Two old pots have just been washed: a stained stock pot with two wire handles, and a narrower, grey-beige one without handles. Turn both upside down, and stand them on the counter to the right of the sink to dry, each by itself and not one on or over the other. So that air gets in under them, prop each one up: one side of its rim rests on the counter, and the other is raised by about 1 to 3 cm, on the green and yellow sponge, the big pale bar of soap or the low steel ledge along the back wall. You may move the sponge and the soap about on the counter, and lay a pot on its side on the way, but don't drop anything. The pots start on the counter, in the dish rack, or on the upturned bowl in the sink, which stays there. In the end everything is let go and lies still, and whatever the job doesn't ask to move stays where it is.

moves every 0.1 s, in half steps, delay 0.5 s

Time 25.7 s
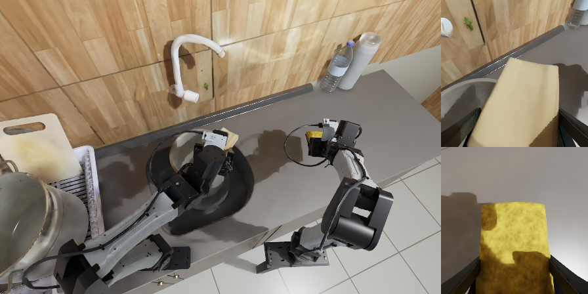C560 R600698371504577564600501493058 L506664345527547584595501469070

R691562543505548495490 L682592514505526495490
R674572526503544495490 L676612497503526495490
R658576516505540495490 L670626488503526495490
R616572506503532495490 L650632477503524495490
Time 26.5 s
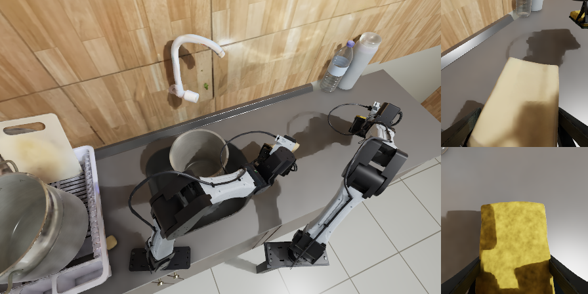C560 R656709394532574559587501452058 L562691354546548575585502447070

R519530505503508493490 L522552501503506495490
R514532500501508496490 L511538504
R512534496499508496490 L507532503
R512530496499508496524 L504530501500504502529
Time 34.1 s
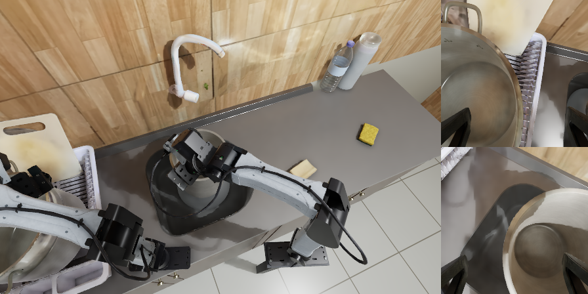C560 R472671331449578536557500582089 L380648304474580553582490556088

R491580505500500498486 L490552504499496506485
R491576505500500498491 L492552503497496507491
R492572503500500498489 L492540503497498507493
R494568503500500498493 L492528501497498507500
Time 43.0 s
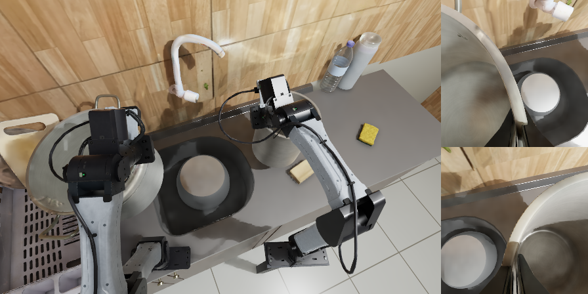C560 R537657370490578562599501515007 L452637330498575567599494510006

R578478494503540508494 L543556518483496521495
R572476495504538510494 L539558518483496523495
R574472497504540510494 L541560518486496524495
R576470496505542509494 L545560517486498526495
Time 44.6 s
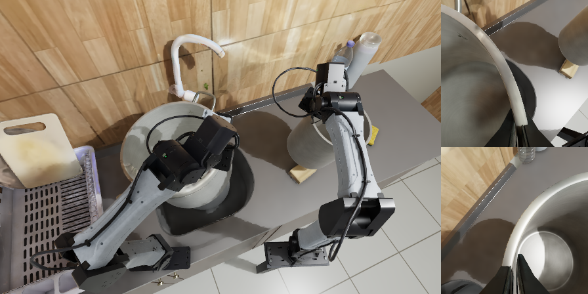C560 R582651376524574563584516449007 L506644330529574560594489467006

R566490482505538509494 L544546507500516528495
R573490477505540509494 L552548508500522526495
R579490472506544511494 L558550509500526524495
R565490476506538511494 L542548510500520526495
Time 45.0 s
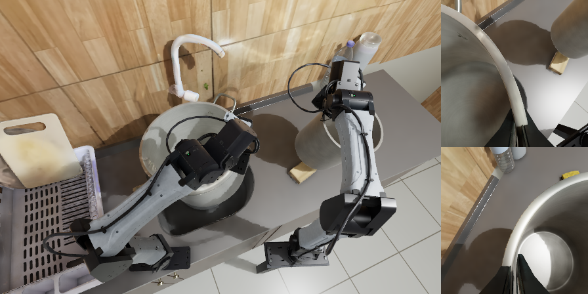C560 R593649376533573560573521435007 L517646330534575557590490458006

R570490471507540509494 L548548511500524524495
R572492467508542511494 L554548510502528524495
R558494471508536511494 L540544510502522524495
R566490468510540511494 L544546509503526522495
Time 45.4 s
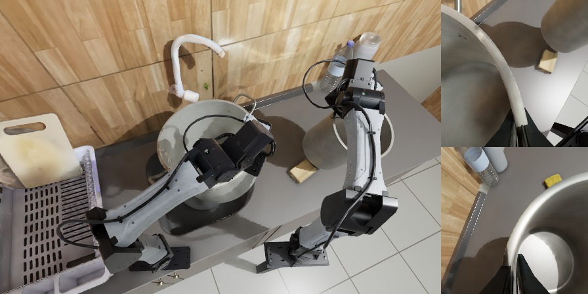C560 R603648374541572557560526424007 L528648330540574553585492447006

R571490463509542509494 L546544509503528520495
R558490469509536509494 L534542511503522520495
R565490462511540508494 L532540513503522520495
R568490457511542508494 L530538514503520518495
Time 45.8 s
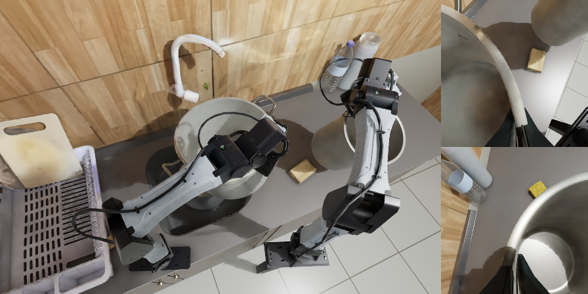C560 R615646371548571552545531416007 L538651331546575547576493436006

R555492463511536508494 L522536513503516518495
R560490458511538508494 L516536512503512518495
R556490459511538508494 L510534513503510518495
R553490461513536508494 L506532513502508516495
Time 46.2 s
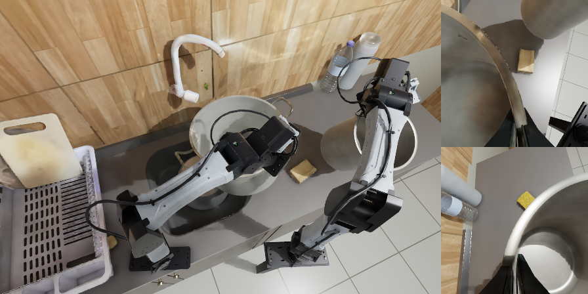C560 R625645367555570546529535411007 L546653331552575541567494426006

R538492470511528506494 L502532514502504516495
R530496471509526507494 L498532512502502516495
R526494474509524507494 L496530513502498516495
R524494474509522507494 L494530515502498516495
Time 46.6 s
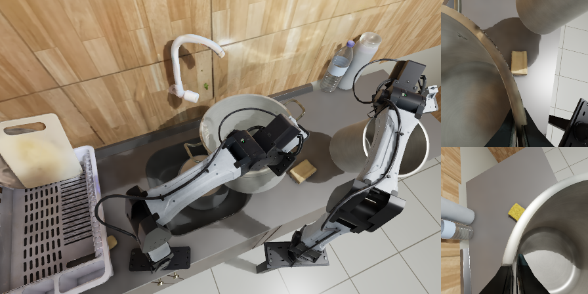C560 R635644362561569540514540409007 L551654331555575536559495420006

R524494474509520505494 L494528515502496516495
R520496475507520505494 L494528515502496516495
R519496477507518505494 L492528511502496514495
R517494479507518505494 L485524508502496514495
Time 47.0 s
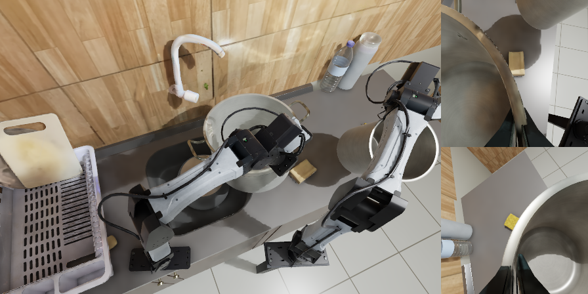C560 R641643358565568535503543410007 L552655330556576534556495417006

R517496481507518505494 L483514507502496510495
R515496481507516505494 L486510504501496508495
R510496484507514505494 L490508504501496506495
R506498487505510505494 L494504501
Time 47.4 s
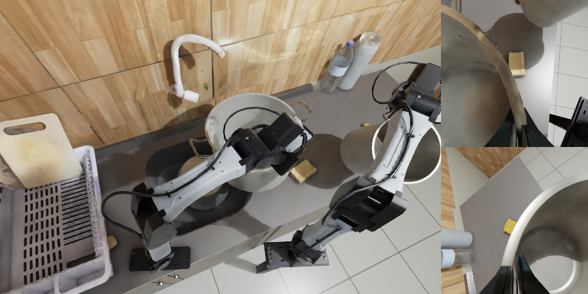C560 R644642356566568532497545411007 L553656331556576533555496417006

R504498489505510505494
R502498490505508505494
R502498490505508505494
R502498490505508505494
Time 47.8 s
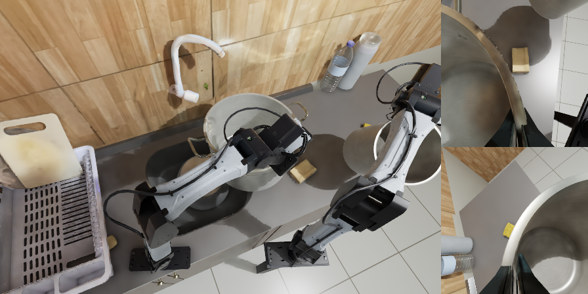C560 R647642355568567530493547412007 L552658332552578535556499417006

R501498492505506503494
hold
hold
hold
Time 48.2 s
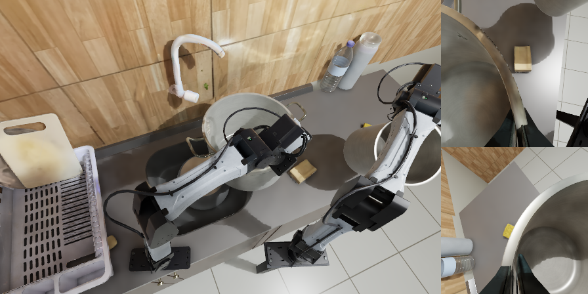C560 R647642354568567530492547412007 L551658332550579535557500418006

hold
hold
hold
R524500510510510496494 L508494501497498494495
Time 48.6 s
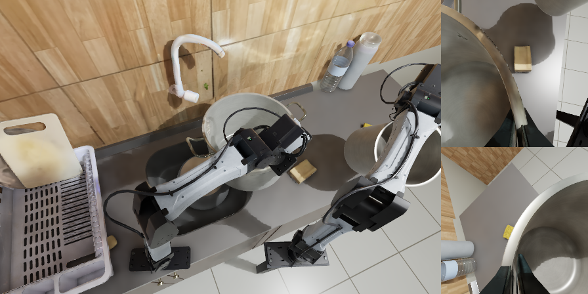C560 R648641353568568529488549413007 L551658332550579535557500418006

R550500521519518491494 L515486504496496490495
R575500529528528486494 L528466508495492481495
R593498536534532483494 L538448508493490471495
R597496536537534480494 L546426511492484461495
R594494532539534478494 L555412514488482451495
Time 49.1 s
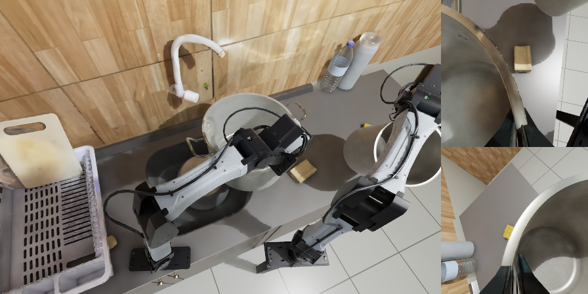C560 R648642353568568529488549414007 L551658332550579535557500418006

R591488526543536477494 L561408517489480445495
R590482522545536475494 L564408520489480441495
R590480518549536474494 L562414521489480439495
R591480514550536472494 L560414523490480437495
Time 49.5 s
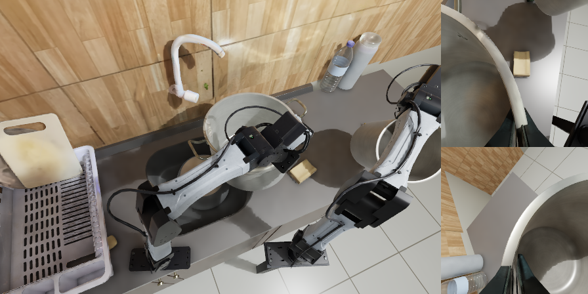C560 R656643356573563527480557421007 L554655334553577537561496421006

R589480515552534470494 L557410528492480434495
R588476517554532467494 L556406532494478434495
R584476521557528465494 L551406539497478432495
R581472526561526462494 L544406546499476429495
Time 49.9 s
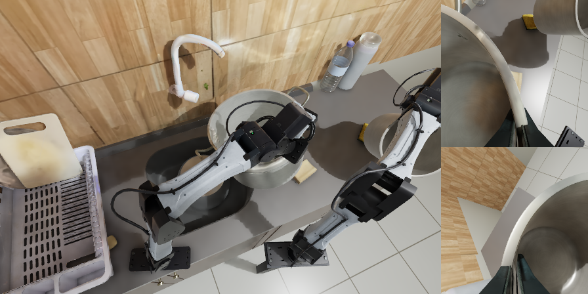C560 R669645358581554523472569434007 L559646337561567542569481430006

R574472533562522458494 L538410549501476429495
R569472538563518452494 L530416552501478427495
R559472539565512449494 L522422553503478427495
R550468537568510445494 L516422554504478424495
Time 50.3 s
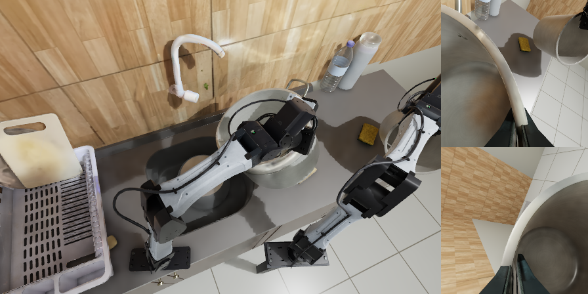C560 R681648359588544517469581450007 L564639341567556548572463442006

R538460526570508443494 L510420549508478422495
R529452516574508440494 L505412546511480417495
R519444507578508439494 L501408542515482413495
R512438500580506441494 L494400537516482408495
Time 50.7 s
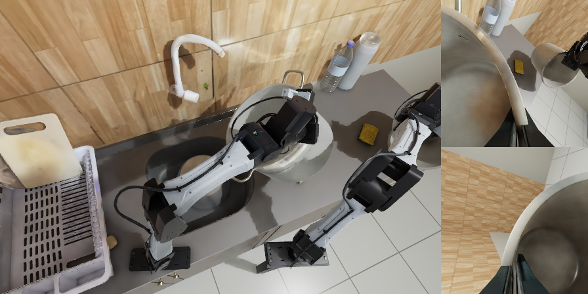C560 R691655363594531514475591466007 L567635348569543558571447454006

R509436503586502442494 L487392536520484406495
R505436505589498446494 L483384533521484404495
R506442511591492449494 L480386529525486401495
R506446515592488453494 L476392528525488399495
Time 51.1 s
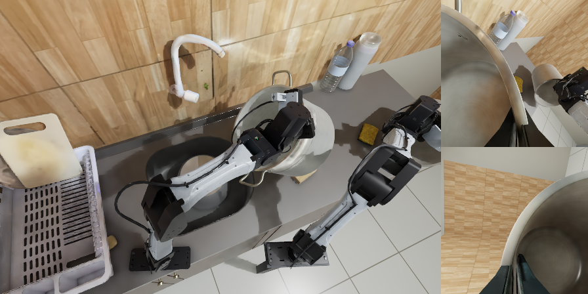C560 R697665367598515513488597481007 L567640357565533569568435467006

R505444519592484455494 L473398524527492399495
R505438521594482455494 L471402521525494401495
R501432520598480454494 L477390524527496401495
R499448518597476457494 L482376527527498399496
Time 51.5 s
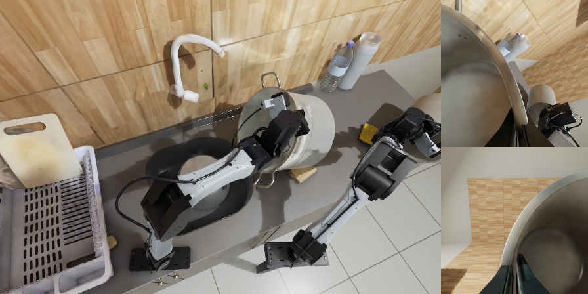C560 R700671369600498510501600502007 L564643364558519579558422476006

R492464515593474459494 L490364528530502394496
R486456512575476464494 L497354507532512408496
R483448509558478469494 L500342486534518420496
R481440507542480473494 L497336470534524430496
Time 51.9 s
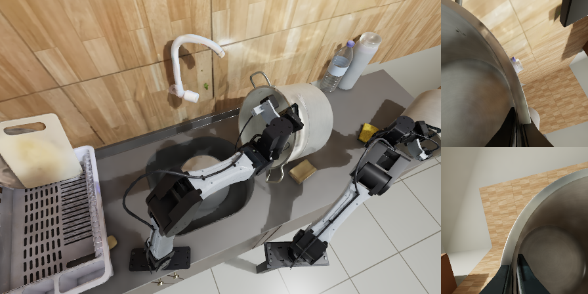C560 R704679371599489507509596526007 L561645371548502588541411480006

R483436507536482474494 L499338466535526436496
R483436507534482474494 L501344465533526438496
R483436507534482474494 L501352465534526442496
R483434507533484475494 L503358467532526444496
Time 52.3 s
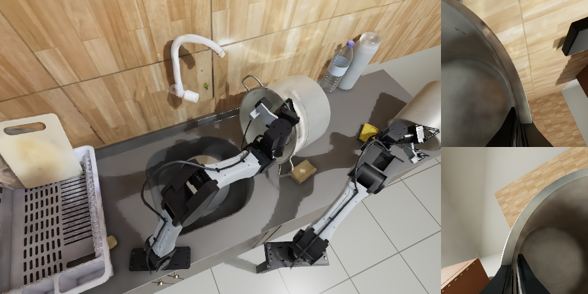C560 R706682373597478505516585550007 L559649380535494593527405484005

R485452508544480473494 L500362484532522434496
R484472504541484475494 L498378500531516426496
R483496497533490479494 L496398515528510421496
R484512490522494484494 L496446529524508419496
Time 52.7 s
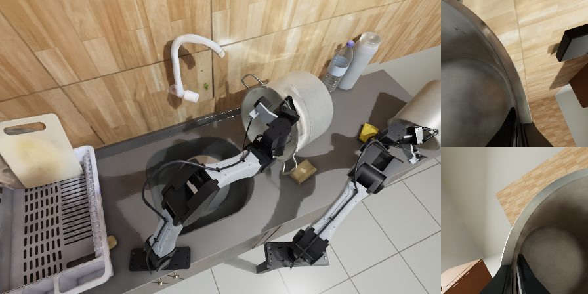C560 R706683373597478506516583554007 L559646380534491594521404483005

R486518488515498490494 L497500535516508423496
R486512488513498490494 L502542540509510428496
R488514490509500493494 L505562544505512430496
R489522492507500495494 L506564542505514430496
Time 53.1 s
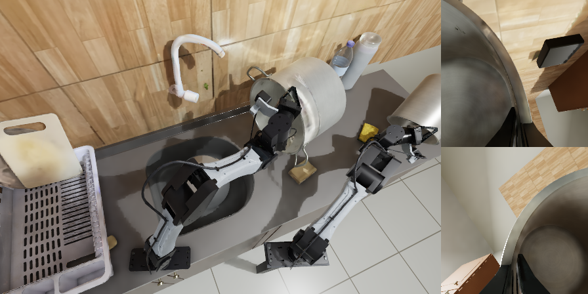C560 R705683375595472509516575564007 L559634381533478592502403476005

R491530491505500495494 L504552538506516424496
R491536493 L505532530510518424496
R493542495500500500494 L507514521512520421496
R495538497 L512512514517520429496
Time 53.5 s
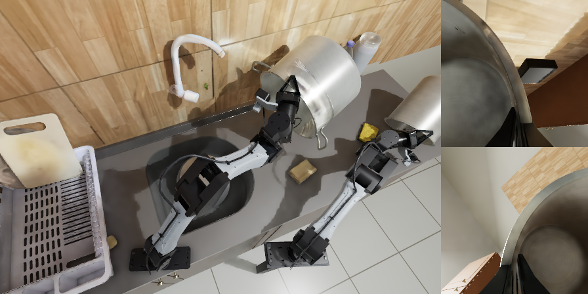C560 R704687375595469509517572567007 L559633388521465591473408471005

R498536498495500505494 L516520510518520434496
R498534500493500505494 L517528505518520445496
R498534500493500505494 L514544500515520453496
R498534500493500505494 L510550496514518461496
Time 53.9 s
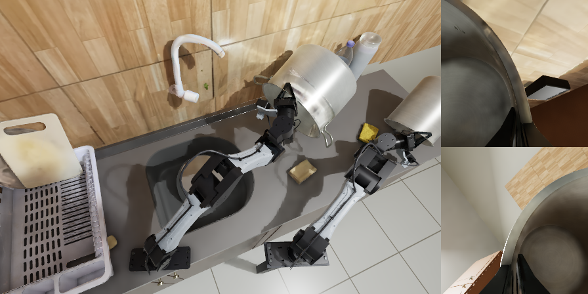C560 R703688374593465508519568570007 L561650398512469594458412477005

R498534500493500505494 L507546493513516466496
R498534500493500505494 L503526491515516467496
R498532502493500505494 L500514490517516467496
R500530502493500505494 L502510490515516467496
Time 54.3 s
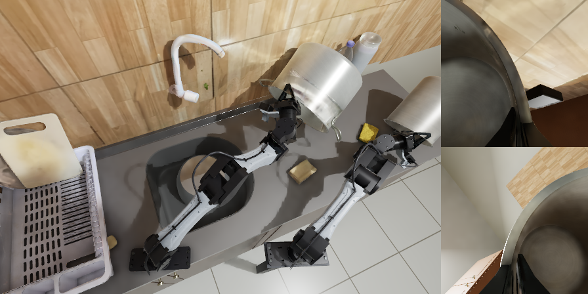C560 R703688373593464508520567571007 L564656402507466594443421476005

R500528502491500507494 L502516490515516469496
R502528502491500507494 L503518491514516472496
R503526504489502508494 L503522491514514474496
R505524505487502508494 L505524491512516476496
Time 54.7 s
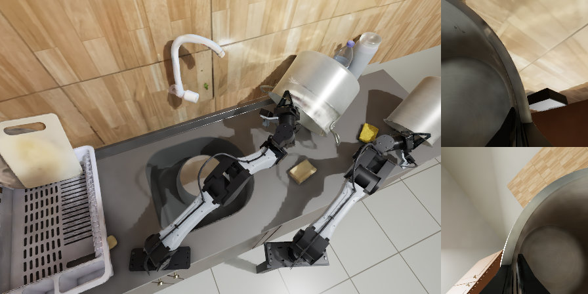C560 R703689373593464507520567572007 L565665403507467594441423477006

R505522505487502508494 L505528491510514476496
R505522505487502508494 L505532493511514478496
R505522505489502508494 L505530493509514478496
R505520505489502508494 L505528493509514480496
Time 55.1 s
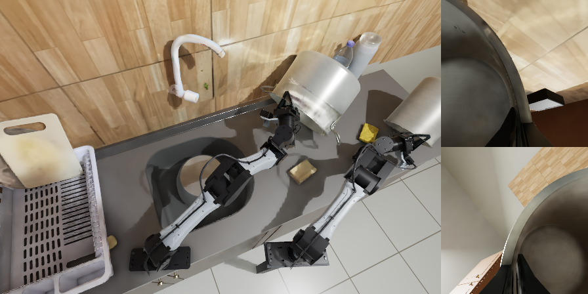C560 R703689372593463507520565573007 L565666403506465593439425476006

R505520507489502508494 L503526493507514483496
R505520505489502508494 L503526493507514483496
R505518505491502505494 L503526493507514483496
R505518505491502505494 L503526493507514483496
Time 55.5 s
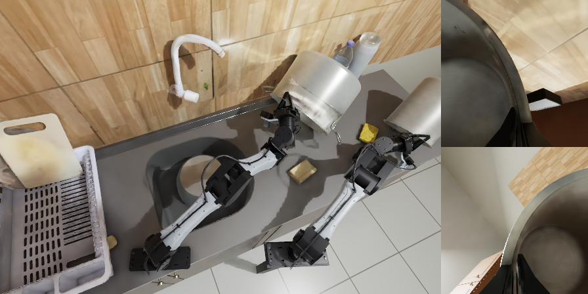C560 R702690372593463507520565573007 L566667403505463593437427474006

R505516505491502505494 L505522493507514483496
R505514503493502505494 L507516493506514487496
R503514504493502505494 L511510492505512493496
R503514504493502505494 L513504492504510497496
R505514503493502505494 L511502490504508499496
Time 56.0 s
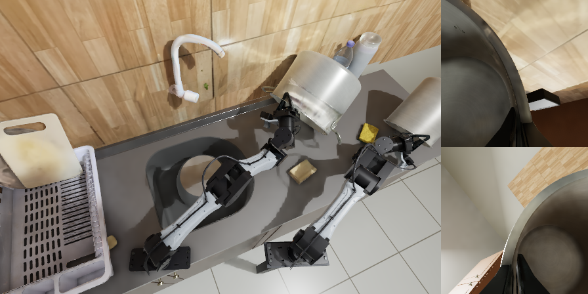C560 R702690372593463507520566573007 L565667403504462593435428474006

R505514503495502505494 L507500491
R505514503495502505495 L501500494
R502514502495502505495 L497500496
R502514500497502505495 L494498499
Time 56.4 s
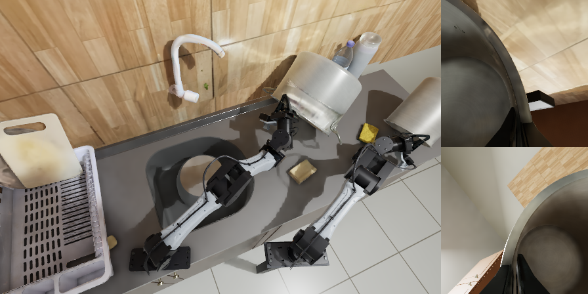C560 R702690372593463508520566572007 L565670404505461592430433475006

R502514500 L496498499
R502514500 L496498501
R502514500 L496496501
R502514500 L496496501
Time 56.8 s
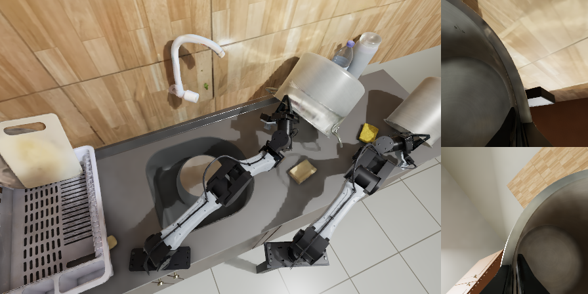C560 R703690372593464508520567572007 L566670403508459591429433477006

R502514500 L496498501
R502514500 L496496501
R502514500 L496498501
R502526500493500507495 L491504497
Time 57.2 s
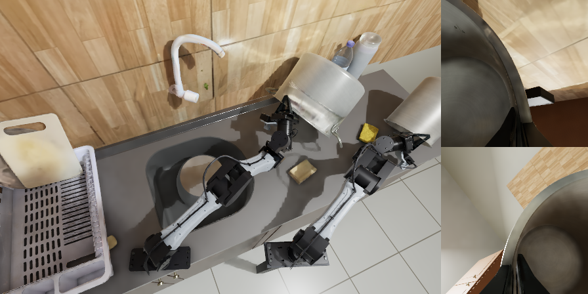C560 R703689372593464508520567572007 L566670403508459591429434477006

R500536500487500510495 L487512492
R500542498486500512495 L482520489498498500496
R497546496484500515495 L484524488496498501496
R495546497484498513495 L487528492492498503496
R495548497484498513495 L487532494493498507496
R495550497480500513514 L489534496491498507496
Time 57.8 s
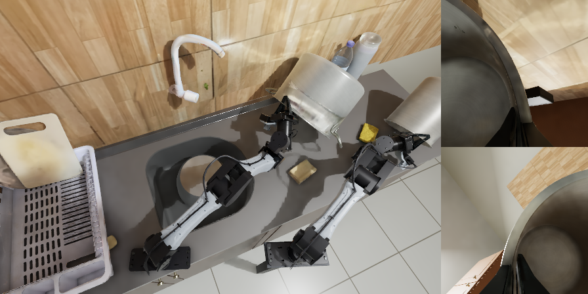C560 R703690372593464507520567571007 L565671402508458590428435476006

R495552495476502512500 L491538495489500510496
R495552495474502512500 L495542497490498512496
R491516495484500502491 L498544500488498514496
R487470494498498490492 L500544502488498514496
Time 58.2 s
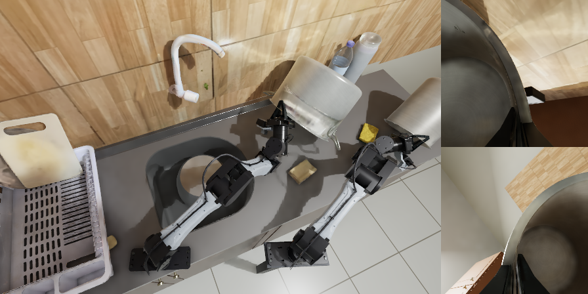C560 R702690371594467508519569570007 L561674399506455589424440475006

R487468492496498490493 L500546502488498514496
R486470488493500491505 L501546504486498516496
R488474488489504492500 L503546504486498516496
R490476485489504492507 L503544504487498518496
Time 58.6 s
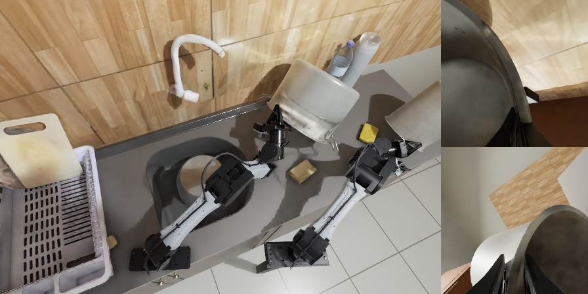C560 R702702371598480510511582556020 L558676396505454589422443475005

R491480483489506494500 L505544503489496518496
R493484481489506496509 L507542503489496520496
R495482481493506495500 L507542505489496520496
R497476482497504494514 L505542503489496520496
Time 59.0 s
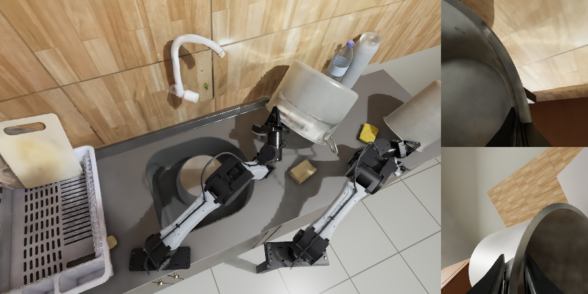C560 R700702371597480513510584554020 L556677395504454589420445475005

R497472482503502493500 L507542503489496520496
R495466483511502492500 L507540505489496520496
R495460481521500491493 L507540505489496520496
R490452485524496488500 L507540505489496520496
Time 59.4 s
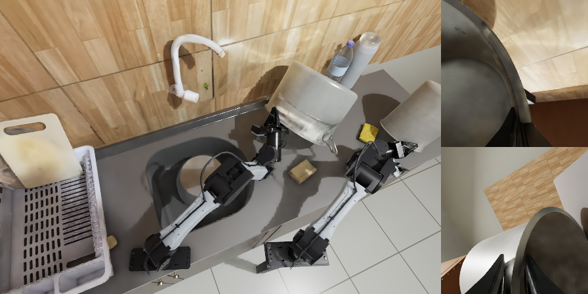C560 R699704370597482514510588547021 L555678395504454589420445476005

R485446492524492486504 L509538507489496520496
R476440504518486483518 L511536508489496520496
R471434511515482481516 L511536508489496520496
R462432518511478478520 L512536510489496520496
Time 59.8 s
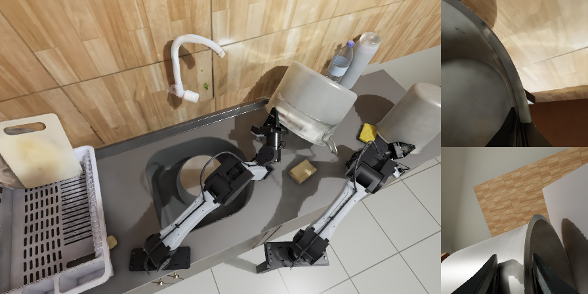C560 R698708370598489515506594533033 L555678395504454589420446476005

R457424523512474476514 L512534510489496520496
R457420523514476476516 L512534512489496518496
R459422523517476477510 L512534512489498518496
R467424519521482479505 L510534515488498516496
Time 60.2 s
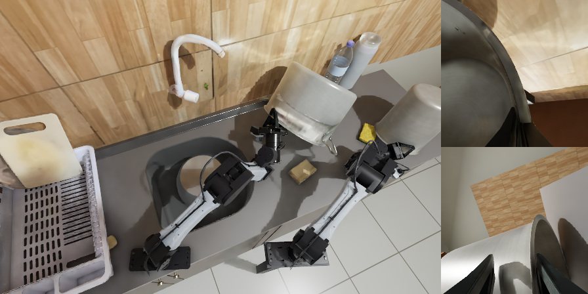C560 R696709370598490518504595531045 L554678394504454589420446476005

R472428516526486482500 L510532515488498516496
R478428516528488482500 L512532512490498516496
R478428516529488481500 L512532510490498514496
R478428516529488481500 L512530510490498514496
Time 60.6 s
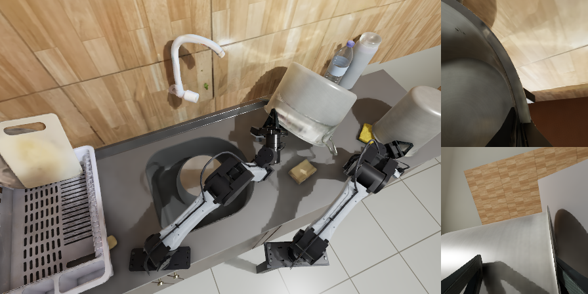C560 R693708371596491527503597523067 L555678394504454589420445475005

R478428516529488481500 L512532510490498514496
R480430513528488484500 L510530511490498512496
R484430513528490484500 L509532509492498511496
R487432508526492484500 L507532507492500511496
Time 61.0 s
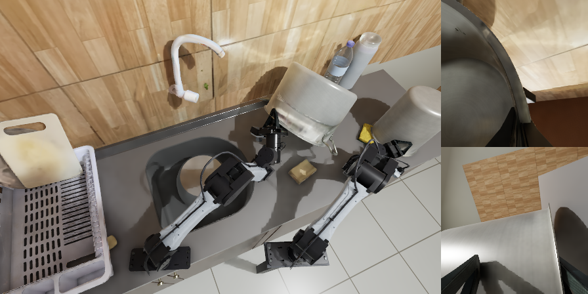C560 R692708371595491529503598521070 L555678394505454589421444475005

R493434505524496484500 L505532507491500509496
R498434498520498483500 L505532505493500509496
R503436491516500483500 L507532505493500509496
R506440489516502483500 L507530503493500509496
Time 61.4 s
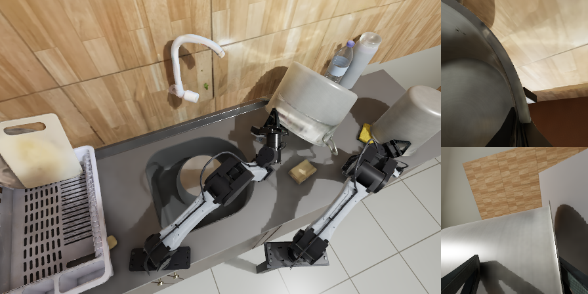C560 R690707372595490531503597523070 L555678394505455589421443475005

R506442487514504484500 L507530505493500509496
R508444485514506486500 L505530505493500509496
R508448485512506486500 L505528505493500509496
R506454487510506488500 L505528503493500507496
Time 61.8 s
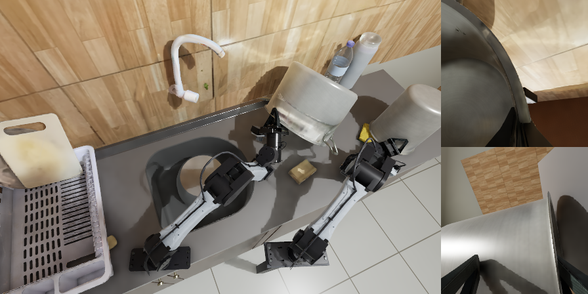C560 R688707375593489534502596527070 L556678394505455589421443476005

R506464489509506491500 L507526503495500507496
R507478491505506495500 L507522503495500507496
R507494493 L505520505495500507496
R505508495 L505520503495500505496
